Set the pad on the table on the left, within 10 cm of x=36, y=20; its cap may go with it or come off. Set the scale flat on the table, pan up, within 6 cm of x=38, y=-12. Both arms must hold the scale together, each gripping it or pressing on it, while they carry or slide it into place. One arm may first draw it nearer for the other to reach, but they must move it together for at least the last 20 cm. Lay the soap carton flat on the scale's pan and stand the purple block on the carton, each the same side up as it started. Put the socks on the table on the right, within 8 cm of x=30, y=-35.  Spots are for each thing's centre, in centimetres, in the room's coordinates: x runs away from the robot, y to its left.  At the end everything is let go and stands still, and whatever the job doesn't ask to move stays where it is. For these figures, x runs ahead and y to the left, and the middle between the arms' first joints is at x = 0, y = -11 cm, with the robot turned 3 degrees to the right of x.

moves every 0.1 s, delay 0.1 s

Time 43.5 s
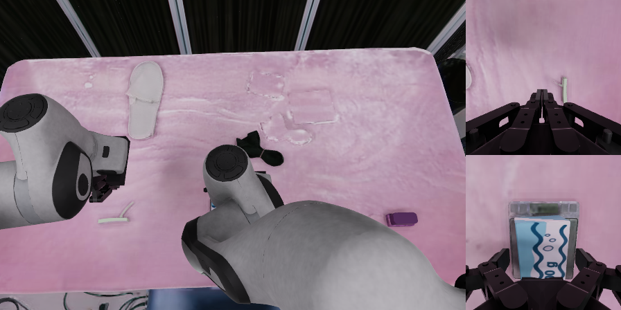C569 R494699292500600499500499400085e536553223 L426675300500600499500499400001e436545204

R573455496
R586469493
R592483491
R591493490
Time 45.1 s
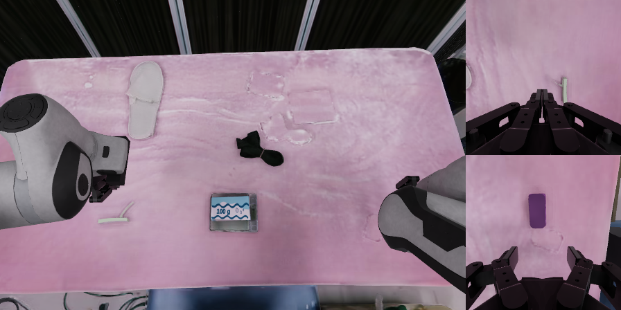C569 R595687283499600500498500400064e564546205 L426675300500600499500499400001e436545204

R537513511
R523511513
R513508513
R508505513
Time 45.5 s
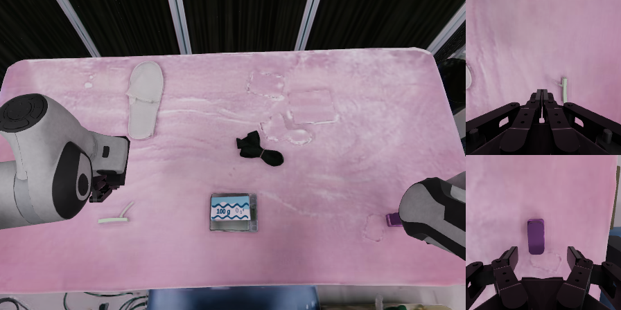C569 R603690283500600498498498400064e565547209 L426675300500600499500499400001e436545204

R506503513
R506502513
R505502511
R504503508
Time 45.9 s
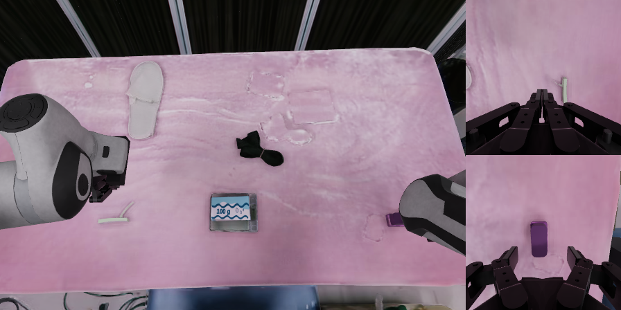C569 R604690285500600500499500400064e565547211 L426675300500600499500499400001e436545204

R502503504
R500502502
hold
hold
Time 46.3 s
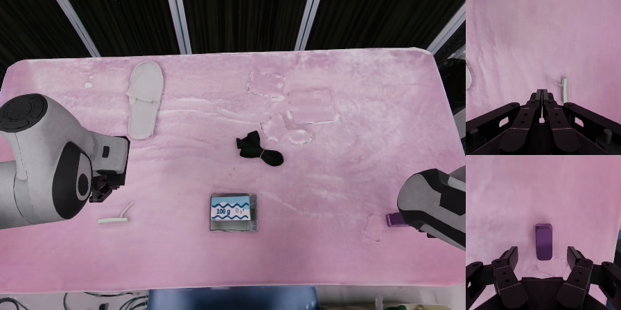C569 R604691287500600499500499400064e564548214 L426675300500600499500499400001e436545204

R500498498
R500497498
R500497498
R499498499
R499498499
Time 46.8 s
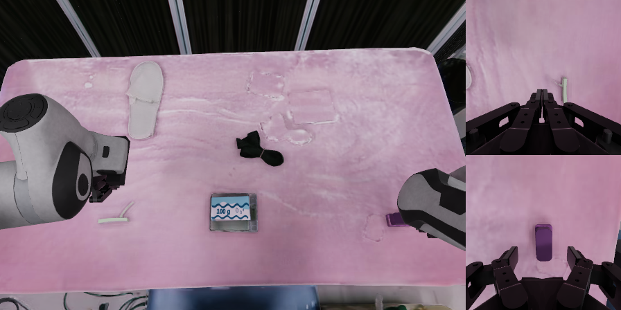C569 R605691287500600499499499400064e564548214 L426675300500600499500499400001e436545204

R498498499
R498498499
R498498499
R498498499
R498498499
R498499498
R498500498
R499501497
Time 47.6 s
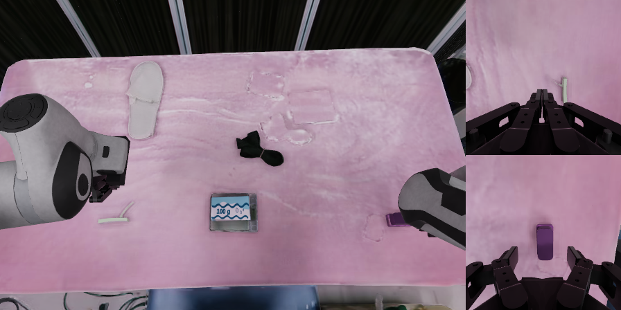C569 R605690287500600500499500400064e564548213 L426675300500600499500499400001e436545204

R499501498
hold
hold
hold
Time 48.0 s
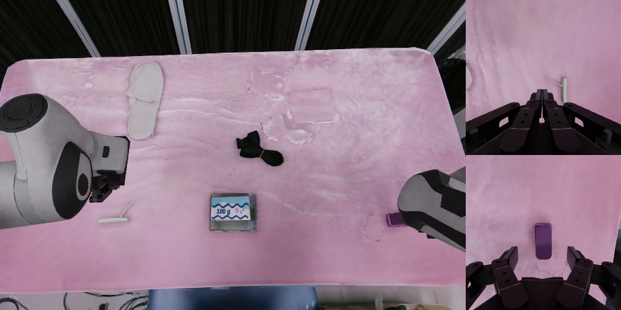C569 R604691286500600500499500400064e564548213 L426675300500600499500499400001e436545204

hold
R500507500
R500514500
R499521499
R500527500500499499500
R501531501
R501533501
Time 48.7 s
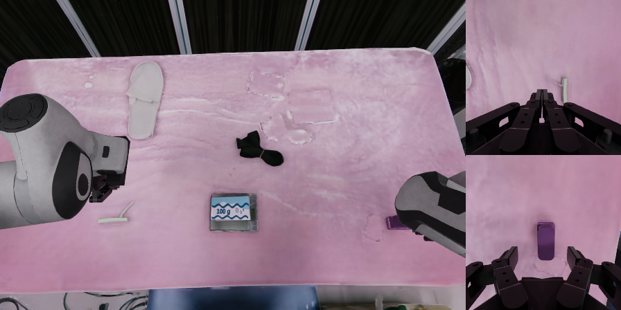C569 R603694285498600501500501400064e564549216 L426675300500600499500499400001e436545204

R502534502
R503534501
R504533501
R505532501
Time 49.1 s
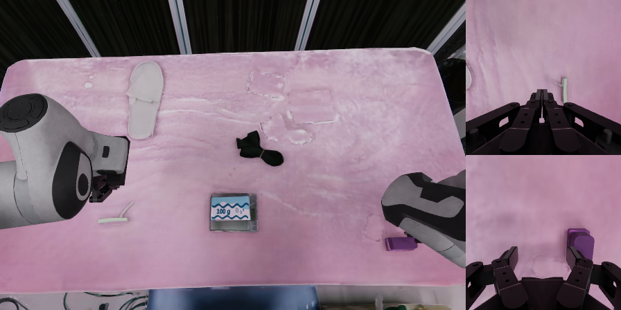C569 R602702285499600501501501400064e563551223 L426675300500600499500499400001e436545204

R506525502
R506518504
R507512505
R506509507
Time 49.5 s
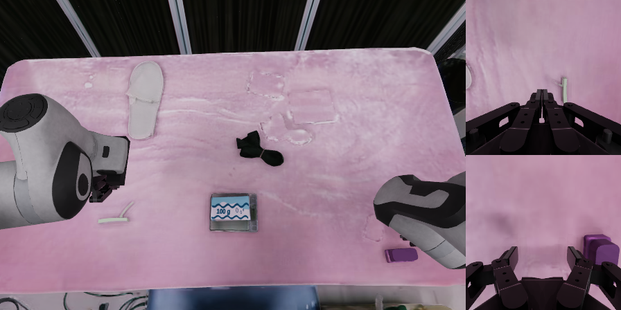C569 R602706284499600500501500400064e563553227 L426675300500600499500499400001e436545204

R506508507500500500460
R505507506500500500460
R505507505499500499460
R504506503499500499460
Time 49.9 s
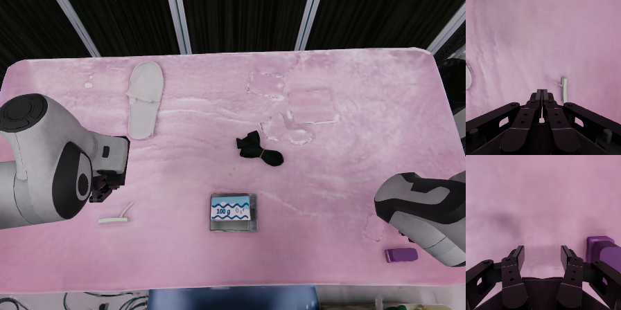C569 R603706285499600500501500400034e563554229 L426675300500600499500499400001e436545204

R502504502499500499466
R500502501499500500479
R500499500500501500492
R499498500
